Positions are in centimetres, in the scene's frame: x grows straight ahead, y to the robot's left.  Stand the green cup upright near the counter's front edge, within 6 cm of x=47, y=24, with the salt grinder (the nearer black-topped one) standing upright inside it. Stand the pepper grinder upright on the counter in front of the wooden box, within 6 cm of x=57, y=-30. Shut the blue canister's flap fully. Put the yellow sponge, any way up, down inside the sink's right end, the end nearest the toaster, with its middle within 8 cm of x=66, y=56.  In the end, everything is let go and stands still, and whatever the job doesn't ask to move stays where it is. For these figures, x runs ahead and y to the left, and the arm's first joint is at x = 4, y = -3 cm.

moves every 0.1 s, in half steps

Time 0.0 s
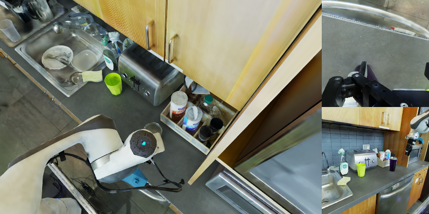C562 R473712307480596518413474541087e389617233

R487506522498506500500
R474510546498512500500
R461516570496518499500
R452518584496522499500
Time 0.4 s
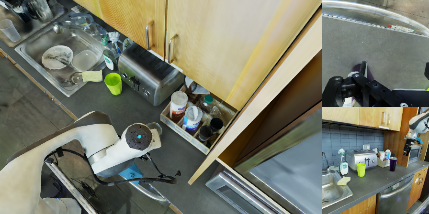C562 R470714312481597517415475546087e388616233

R452520586496522499500
R454520587496524497500
R456520587496526497500
R454520587496526499500
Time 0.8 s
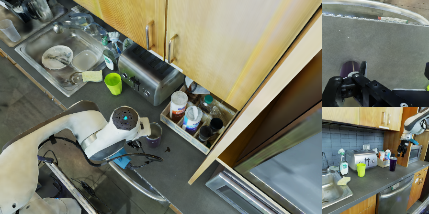C562 R462716325484597516420478555087e389616236

R466514565498520500500
R466514565498520500500
R466516569498522500500
R459518579498524500500
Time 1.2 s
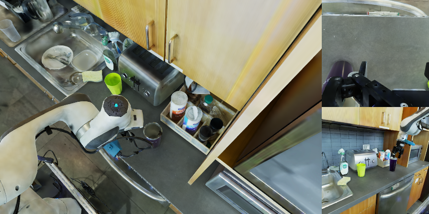C562 R457718333486598515424479562087e390615240

R466514565498518500500
R466516569498520500500
R467514573498522502500
R460514584498524502500
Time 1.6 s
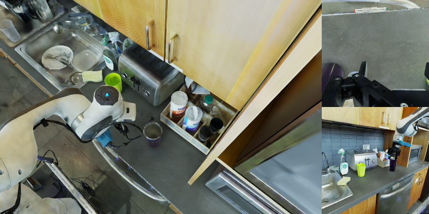C562 R450721343488598514431482570087e391615244

R470510569498518502500
R468512575498520502500
R468512579498522502500
R463514590498524500500
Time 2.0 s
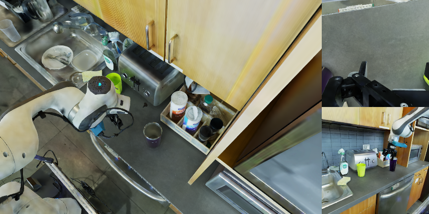C562 R445723351490599514436483575087e392614249

R471512574498518502500
R468514575498518502500
R468514579496520501500
R464514589496524499500
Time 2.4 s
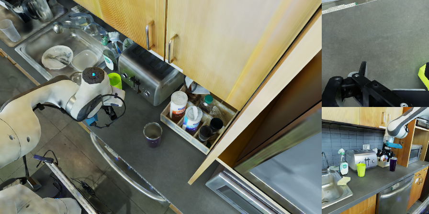C562 R439725363491599513444484582087e395614256

R471512574496518499500
R472514576496518499500
R474516576495520497500
R470516586495522497500
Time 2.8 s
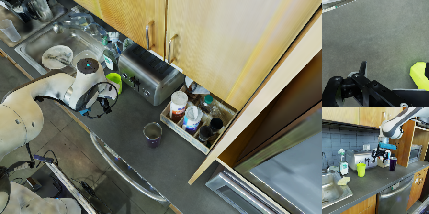C562 R432727373492599512453485587087e397615264

R477514571495516497500
R475514574495518497500
R474516578495520497500
R468518587495522497500
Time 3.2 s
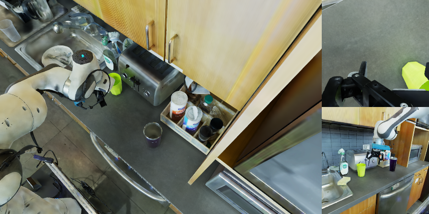C562 R427730382493599510461488591087e400617271

R475514572495516497500
R474516576495518497500
R473516580495520497500
R466518587495522497500
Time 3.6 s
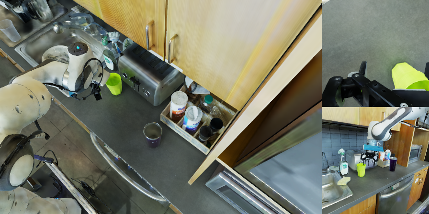C562 R421732392495599509469489594087e402619279

R473514570495516497500
R471516572493516496500
R470516576492518498500
R464516585490522498500
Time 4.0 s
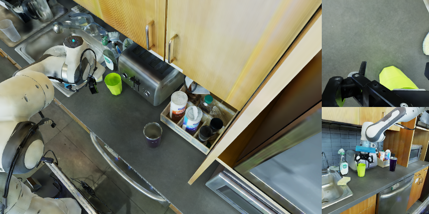C562 R416734402496600509477490597087e403623288

R472512566490518498500
R472514570490518498500
R473516574491520496500
R469516583491522496500
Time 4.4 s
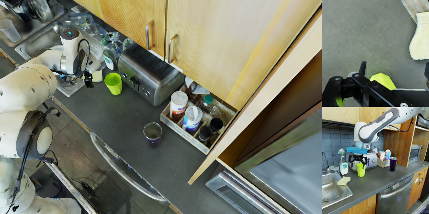C562 R410736412496600507486493599087e404628296

R476514567491516496500
R476516569491516496500
R480514567491518496500
R480512567491518496500
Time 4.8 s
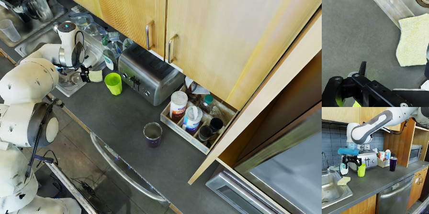C562 R405738420497600505493495600087e403633304

R481512562493516496500
R490510549493512494500
R494508540495510495500
R497504534495508495500
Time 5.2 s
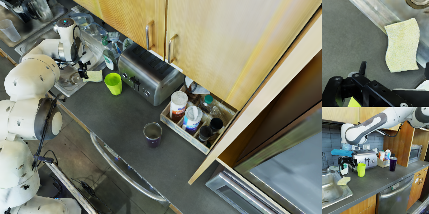C562 R401740428497600503499497600087e402639311

R498502530495508495500
R499502526495508495500
R499502524495508495500
R500502522495506495500
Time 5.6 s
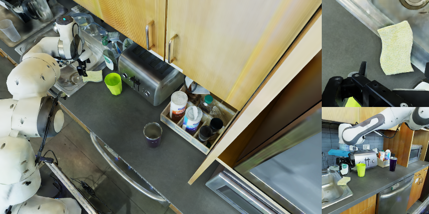C562 R399741431497600503502497600087e401642314

R500502522495506495500
R500502518495506495500
R503500513495504495500
R504500509495504495500
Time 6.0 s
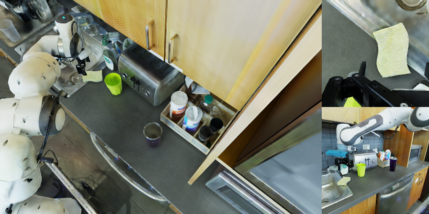C562 R398741433498600502504498600087e401645316

R507498506495502495500
R507498504495502495500
R508498502497502495500
R508498502
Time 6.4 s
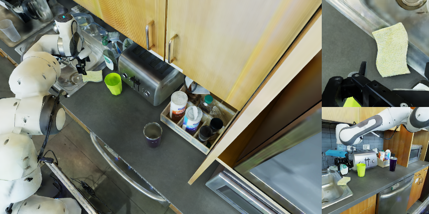C562 R398741434498600501505499600087e401645316

R506498501
R504498501
hold
hold
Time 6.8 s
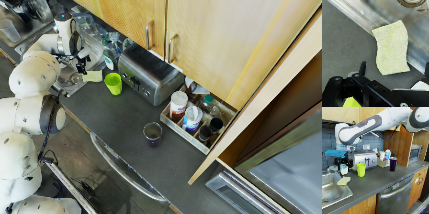C562 R399741434500600501505499600087e400646317

hold
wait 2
R500516502
R501532504
R501556506
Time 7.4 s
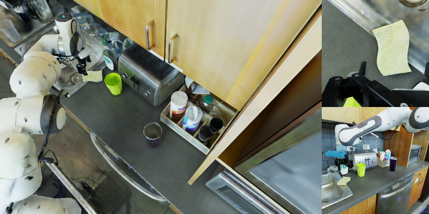C562 R399743433500600499505501600087e400647318

R502572513
R501560515
R501558516
R500548518
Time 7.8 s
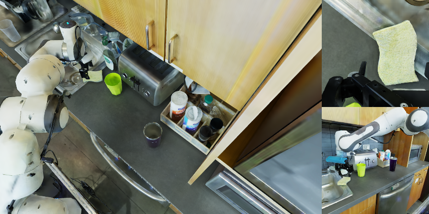C562 R399753433500600498505502600087e400651320

R500542518
R501538516
R501534515
R501528515
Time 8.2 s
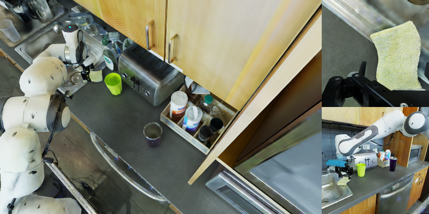C562 R399759434500600498505502600087e400653322

R502524513
R500516512
R500516512
R500516512
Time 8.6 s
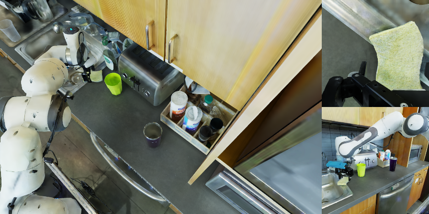C562 R399761434500600498505502600087e400655323

R500518512
R500516512
R500510510
R502506511
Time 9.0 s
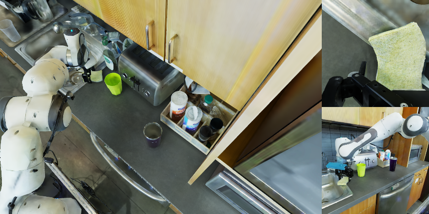C562 R399763434500600498505502600087e400656323

R502502511
R502502511
R500502510
R500502508
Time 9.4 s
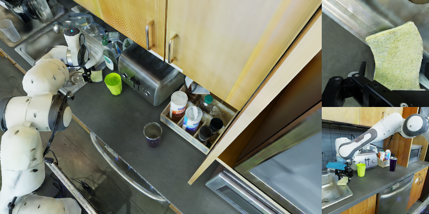C562 R399763435500600500506500600087e400656323

hold
hold
hold
hold
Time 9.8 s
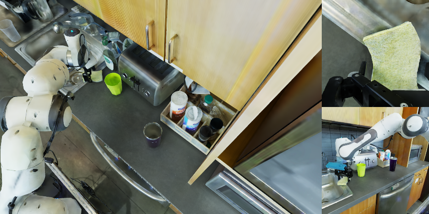C562 R399764436500600501506499600087e400656323

hold
hold
R499500496
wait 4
R500496498
R500496498
R500496498
R500496498
R500496498
R500496498
R500496498
hold
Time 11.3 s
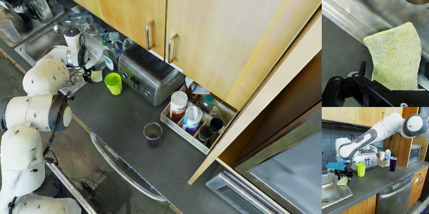C562 R399764436500600501505499600087e400656323

hold
R500500498498498500460
R500500498498498500460
R500502498498500500460
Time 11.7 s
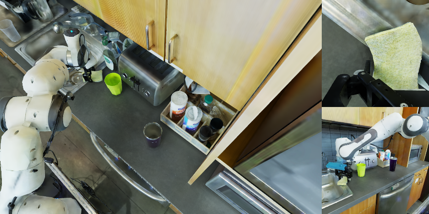C562 R399763436500600501505499600071e400656323

R500502498498500500460
R500502498498500502460
R500502498498500502460
R500502498498500502460
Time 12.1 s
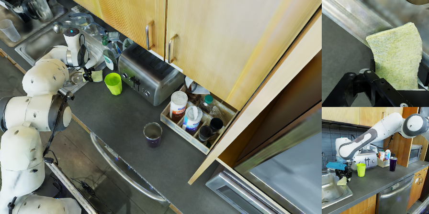C562 R399763436500600501505499600064e400655323

R500502498498500502460
hold
hold
hold
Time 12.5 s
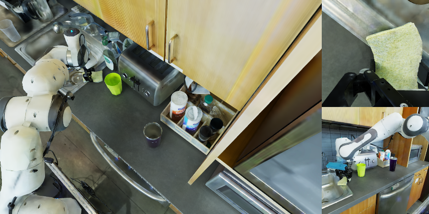C562 R399763435500600500504500600063e400655323

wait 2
R499502504
R499502506
R497502505
R497502505
R497502505
R497502504
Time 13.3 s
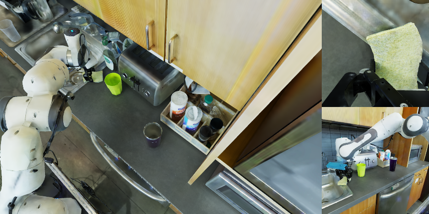C562 R400763435500600500504500600063e401656323

R497502504
R495502503
R496502501
R496500501
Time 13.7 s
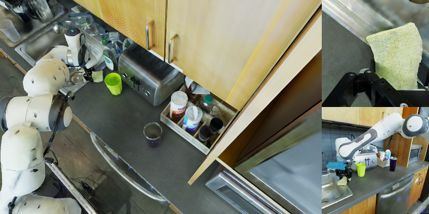C562 R400763436500600500505500600063e401656323

R496500501
hold
hold
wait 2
R494478501502502500490
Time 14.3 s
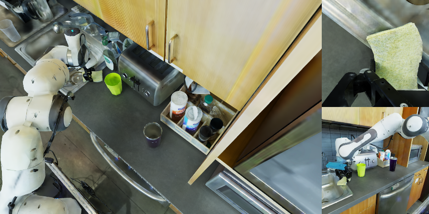C562 R399763436499600500505500600063e400656323

R489456504
R466436516508512502490
R446420524512518500490
R429428530514526501490
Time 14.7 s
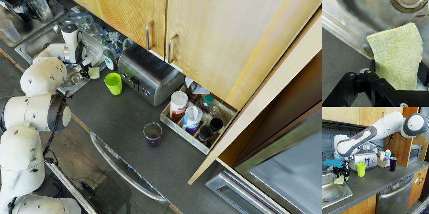C562 R394757440496600504509496600063e399655323

R418440532516530499490
R415456538518532500490
R443472529516526499490
R449488532516526499490
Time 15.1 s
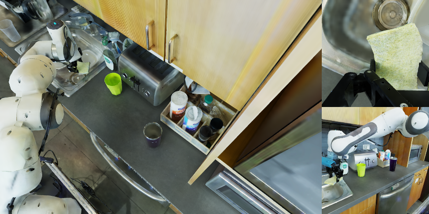C562 R381752444495599510519491598063e394654323

R449500539516528499490
R454508537516526499490
R458536538515520499490
R465558540513516498490
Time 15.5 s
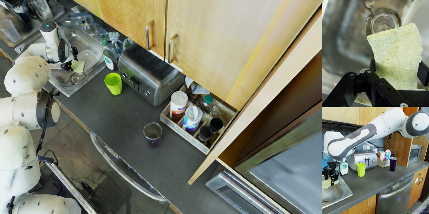C562 R372754448495599517529485595063e390656324

R478564538511514498490
R489576536509512498490
R495582534509510498490
R498586532507508497490
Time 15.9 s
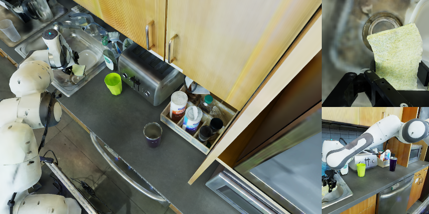C562 R370767450496598518532485593063e388664327

R500566529507506497490
R501568527507506495490
R499564524507504495490
R500564522507504495490
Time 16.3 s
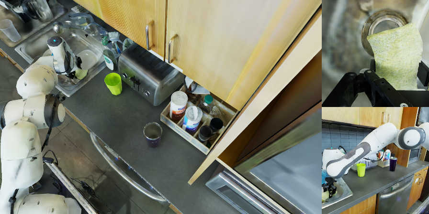C562 R370777451496598518533485593063e388671330

R498548520507504497490
R500540520509504498490
R502532519509504498490
R502526519507504495490
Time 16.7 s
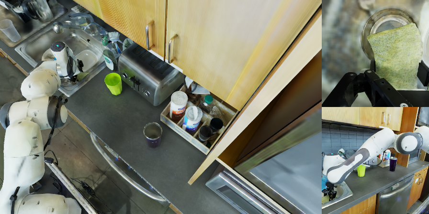C562 R370787452496598518533484593063e387677332

R501522516507504495490
R501518516507504495490
R501510516507504497490
R501508516507504497490
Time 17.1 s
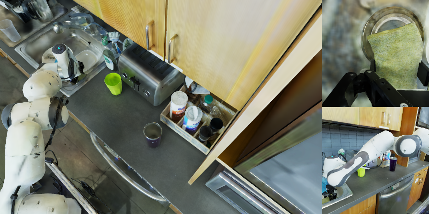C562 R369790452496598518533484593063e387680332

R501508516507504497490
R501510515507502495490
R501510515507502495490
R501506515507502495490
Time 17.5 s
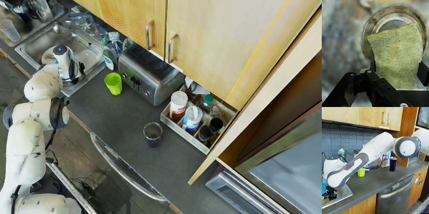C562 R369793452496598518533484593063e387682333

R501500515507502495490
R501496515507502495490
R501496515507502495490
R501496515507502495490
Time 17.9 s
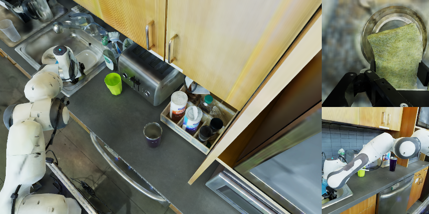C562 R369793452496598518533484593063e387682333

R502496513507502495490
R502496511505504497490
R501498506
hold
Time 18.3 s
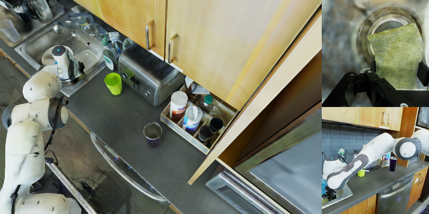C562 R369793454498598521534481592062e385682333

hold
hold
hold
hold
hold
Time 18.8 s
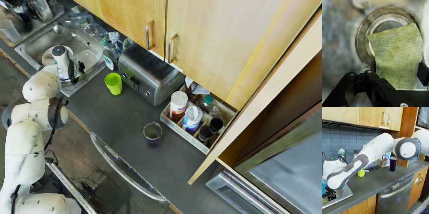C562 R370792454498598521535481592062e385683333

R500500498500500500516
R500500498500500500516
R500500498500500500516
R500500498500500500511
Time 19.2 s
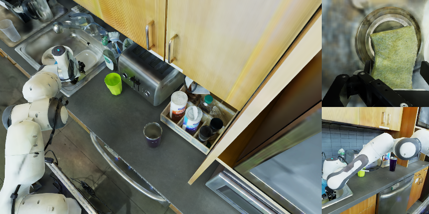C562 R370792454498598521535481592076e385683333

hold
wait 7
R500482498
R500466498
R501432496
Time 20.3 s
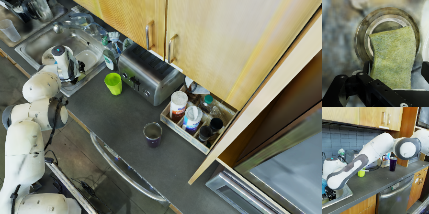C562 R370791455498598522535480592079e385681332

R502404492
R504374482
R504356472
R508346459492498500500
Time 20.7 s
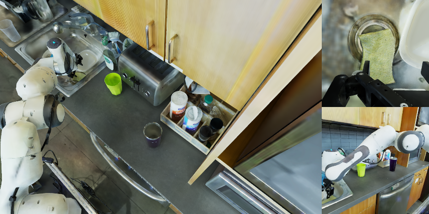C562 R370775457497597525535477591079e386673330

R512344449490496498500
R532356435490490498500
R546370424488484498500
R572392408489478496500
